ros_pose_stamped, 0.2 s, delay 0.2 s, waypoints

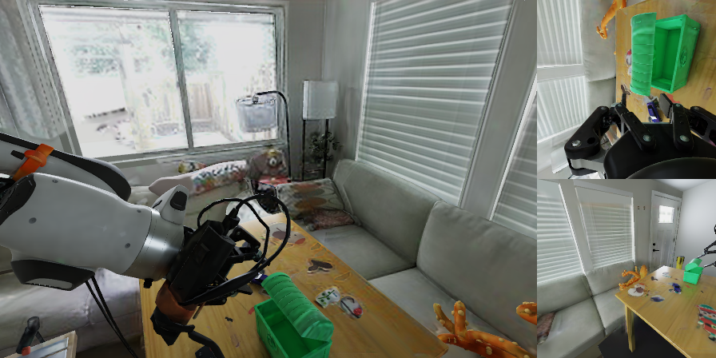R 477 -144 150, 78 0 -62, -62 0 -78, 56. Camera 315 -482 480, 46 81 -37, 86 -50 -2
pose: {position: {x: 0.4774, y: -0.1439, z: 0.1505}, orientation: {x: -0.635, y: 0.639, z: -0.306, w: 0.307}}
gripper: {position: 0.0562}

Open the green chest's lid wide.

pose: {position: {x: 0.4792, y: -0.1458, z: 0.1492}, orientation: {x: -0.634, y: 0.640, z: -0.309, w: 0.305}}
gripper: {position: 0.0564}
